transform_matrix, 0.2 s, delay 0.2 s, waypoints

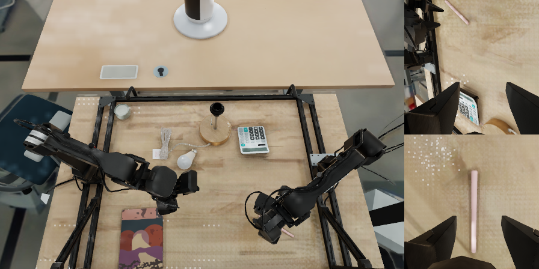R -175 -228 92, 0 0 -100, 84 -54 0, 40. L -104 57 220, 0 -71 -70, 1 70 -71, 41. Camera -297 18 1031, 43 0 -90, -1 -100 -1
right matrix: 0.539 0.842 -0.002 -0.175 0.842 -0.539 -0.001 -0.228 -0.002 -0.001 -1.000 0.092; gripper: 0.040
left matrix: -1.000 0.012 0.005 -0.104 0.005 0.702 -0.713 0.057 -0.012 -0.712 -0.702 0.220; gripper: 0.041

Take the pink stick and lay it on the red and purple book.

right matrix: 0.544 0.839 -0.010 -0.175 0.839 -0.544 0.009 -0.222 0.002 -0.014 -1.000 0.028
left matrix: -1.000 0.012 0.002 -0.104 0.006 0.700 -0.714 0.057 -0.010 -0.714 -0.700 0.220; gripper: 0.040
